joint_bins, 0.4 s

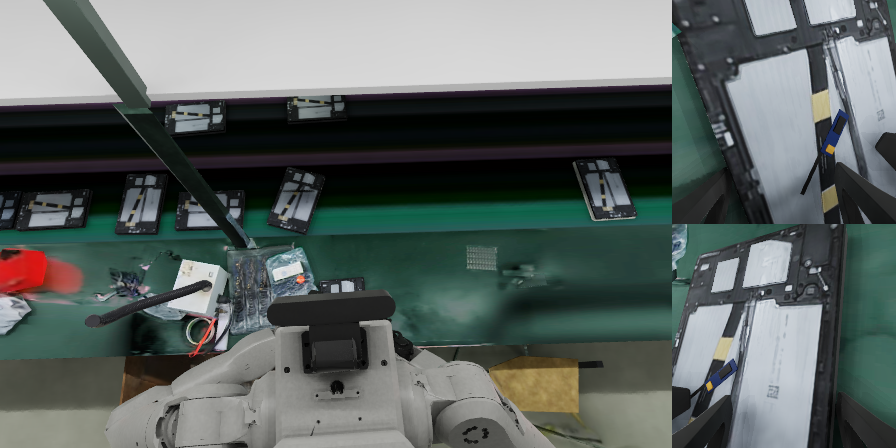R joints 40 -39 27 130 -52 -18 -24, 235 -85 29, 60 44 -67, 14 -88 -45, 63. L joints -8 48 -53 -129 80 29 -43, 238 22 28, 27 -49 -83, -29 -86 42, 64. Camera 54 -10 1296, 38 -1 -93, -7 -100 -2

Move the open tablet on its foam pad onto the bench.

133 121 120 130 123 129 133 178 127 137 131 125 131 126 134 179
